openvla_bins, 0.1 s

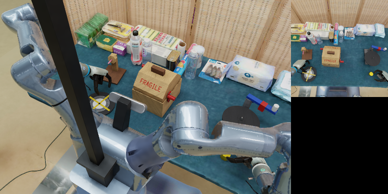R 333 222 977, -80 -10 59, 54 -53 65, 43, tips -20 93 122, -36 126 142, -40 79 99, -55 78 85, -68 79 71. L -208 -37 1236, 26 89 38, 52 -46 72, 77, tips -3 82 136, 12 143 149, 17 79 86, 33 80 75, 51 81 70. Camera 963, 0 -65 -76

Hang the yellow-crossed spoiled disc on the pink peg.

127 129 130 128 132 106 132 128 128 128 128 129 128 128 128 128 128 128 128 128 128 128 128 128 128 128 128 128 204 128 128 128 128 128 128 128 128 128 128 128 128 128 128 128
